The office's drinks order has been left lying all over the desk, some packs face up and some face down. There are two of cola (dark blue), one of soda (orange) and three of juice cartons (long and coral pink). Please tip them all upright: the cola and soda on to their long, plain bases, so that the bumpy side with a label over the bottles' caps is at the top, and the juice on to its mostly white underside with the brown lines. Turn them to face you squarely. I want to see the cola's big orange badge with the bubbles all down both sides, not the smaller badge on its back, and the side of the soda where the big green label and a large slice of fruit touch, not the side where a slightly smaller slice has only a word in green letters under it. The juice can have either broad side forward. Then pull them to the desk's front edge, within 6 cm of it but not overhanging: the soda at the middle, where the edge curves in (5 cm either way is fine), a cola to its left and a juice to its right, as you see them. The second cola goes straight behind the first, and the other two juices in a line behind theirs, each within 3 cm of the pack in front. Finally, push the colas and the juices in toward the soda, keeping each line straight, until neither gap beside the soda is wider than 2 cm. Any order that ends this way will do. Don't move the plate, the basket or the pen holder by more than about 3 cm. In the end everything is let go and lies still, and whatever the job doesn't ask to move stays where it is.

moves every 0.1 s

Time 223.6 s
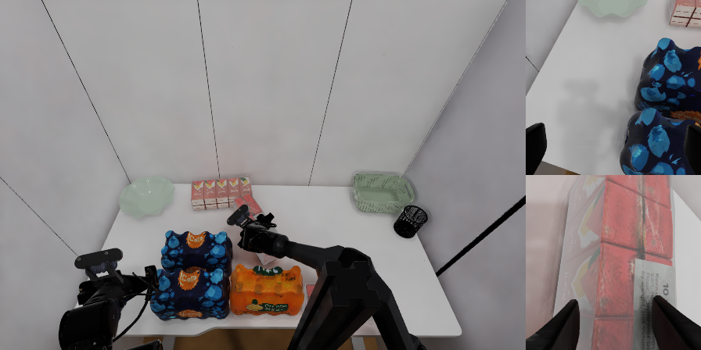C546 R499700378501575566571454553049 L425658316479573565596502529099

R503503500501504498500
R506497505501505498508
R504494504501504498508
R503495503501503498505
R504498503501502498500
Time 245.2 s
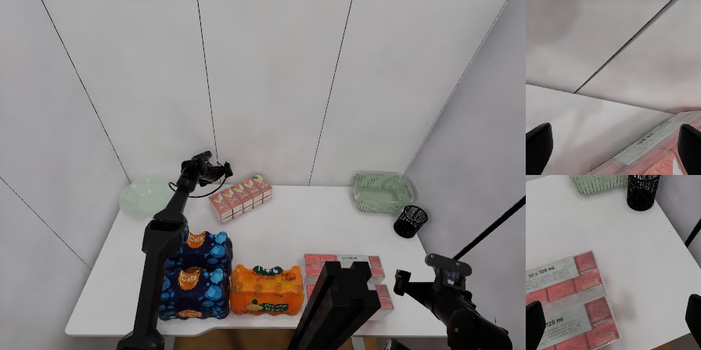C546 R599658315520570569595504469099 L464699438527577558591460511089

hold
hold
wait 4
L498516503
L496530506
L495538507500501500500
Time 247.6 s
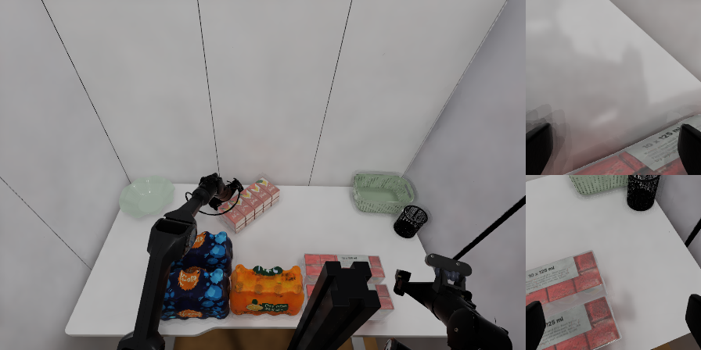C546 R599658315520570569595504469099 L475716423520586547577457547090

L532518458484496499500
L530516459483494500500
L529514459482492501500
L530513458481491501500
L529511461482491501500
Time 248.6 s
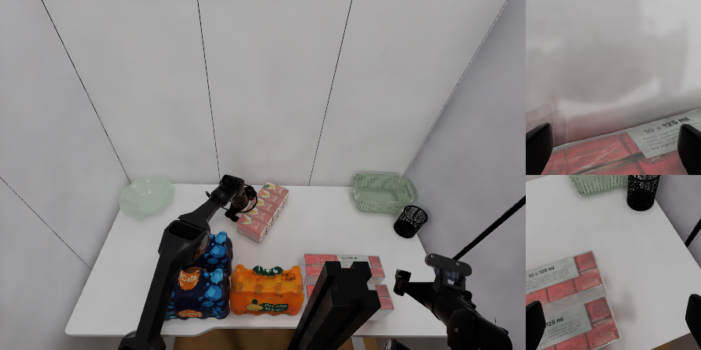C546 R599658315520570569595504469099 L488715408514595527555469578090

L527507472482499482500
L528506472481500480500
L528504472481500480500
L528503472482501480500
L537502468485496484500
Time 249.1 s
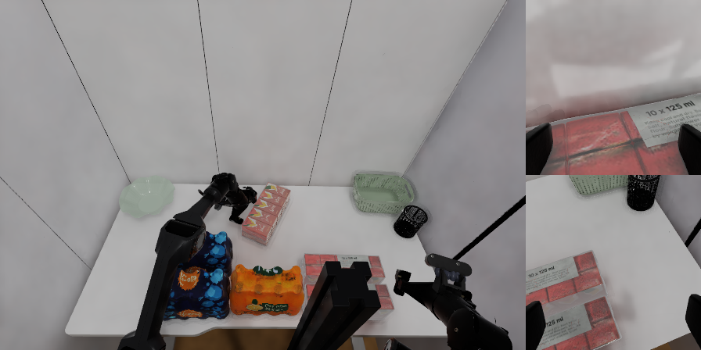C546 R599658315520570569595504469099 L494715403537592512540473587090

L545502465488492489500
L539502469491494493500
L544501469493493494500
L548499469494491494500
L553498470495487494500
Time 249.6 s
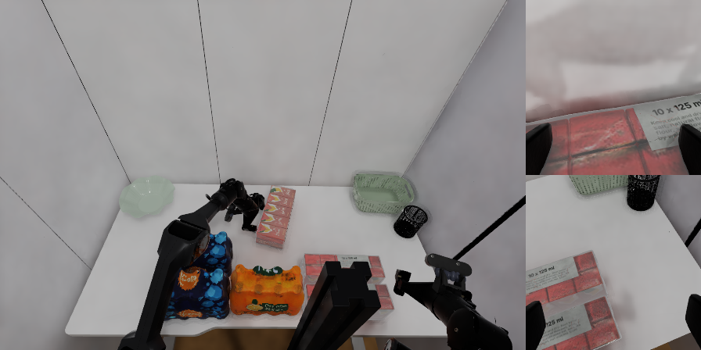C546 R599658315520570569595504469099 L506716395541590512523477595090

L557497472496486493500
L558495475497485493500
L557495479498485494500
L540495484498490496500
L535495488496492496500
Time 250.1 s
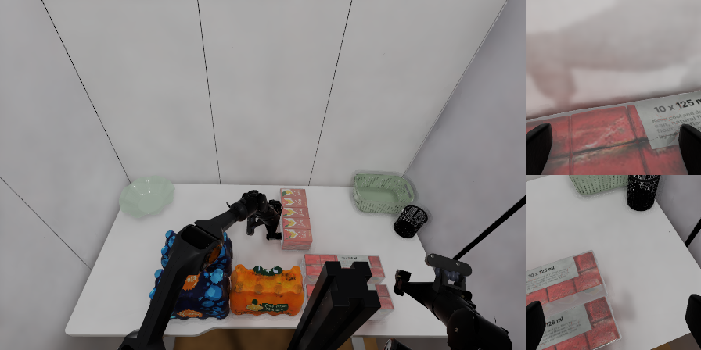C546 R599658315520570569595504469099 L524716389544588519500479598090

L533496491494492496500
L530497493494493497500
L528497491494494497500
L518498491496498498500
L510499492497500498500
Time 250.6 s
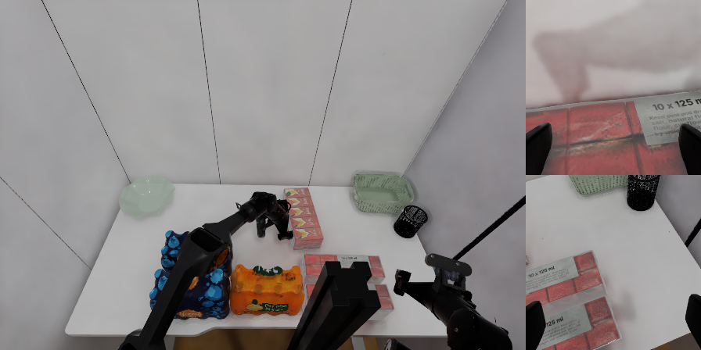C546 R599658315520570569595504469099 L531715389544588519489485598090

L497499493
L489499493
L483499494
L481497498
L483496501
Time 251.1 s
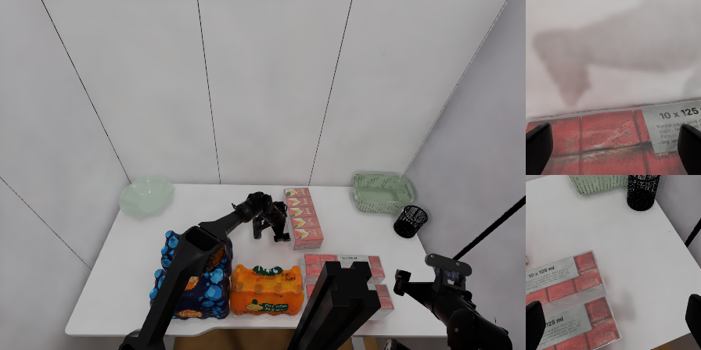C546 R599658315520570569595504469099 L527715387545588517491486599090

L486489499
L487483498
L492485496
L494491496
L496498494
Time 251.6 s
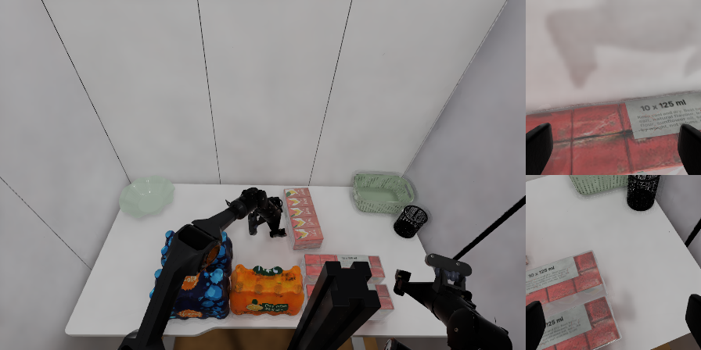C546 R599658315520570569595504469099 L524711388546587519489484598090

L496501494
L496500494
L497499494
L498499496
L498500498
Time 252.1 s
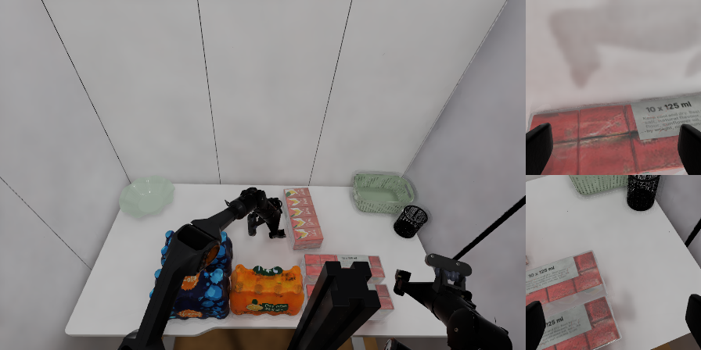C546 R599658315520570569595504469099 L524711387546587517490486599090

L499500499
hold
hold
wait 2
R504489515496497502500 L496480501501501501500
R507477530492495503500 L491461501502502501500
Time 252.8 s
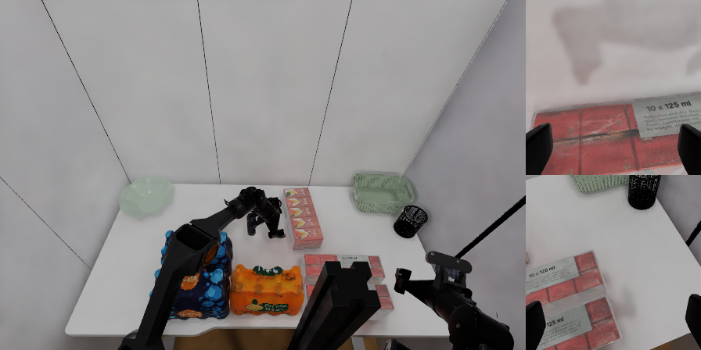C546 R599657315519571568595504469099 L523710387546587516490487599090

R507470554488492503500 L471442504508506504510
R507469570486492502500 L453432507514509506510
R500480581486492500500 L436433506519512509505
R491490585487492499500 L429439502520513511500
R480502583488492498500 L426447493520515514500
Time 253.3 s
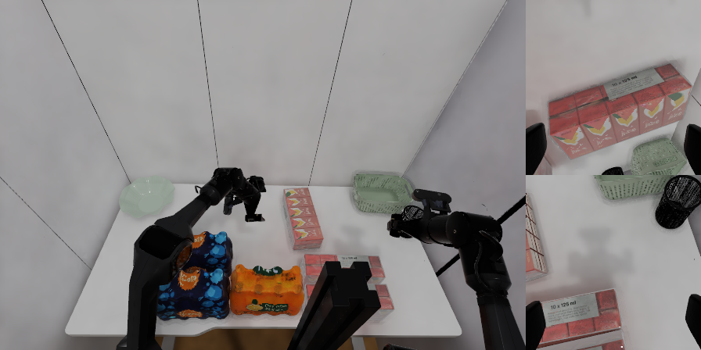C546 R600648344506583555598504483099 L505683388543586526504469595099

R473510581489493497500 L425450487520515515500
R464519575490494496500 L425454479520516518500
R458523571492494495500 L425456474520516519500
R452530564493494494500 L426460466519516521500
R448533558494494493500 L426464460518516523500
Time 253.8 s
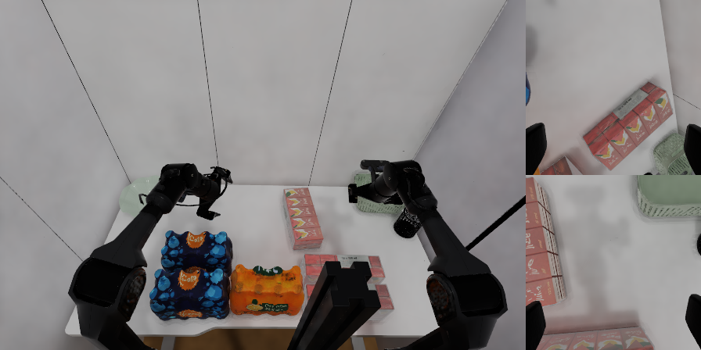C546 R584658376505591541600497494099 L475661379533585542531448580099

R444538551495495493500 L429470452517517526500
R441541545496495493500 L431475447516517527500
R439545538497495493500 L435482440515517530500
R438548532497495492500 L438488436514516532500
R438552524498495492500 L444497430511516535500
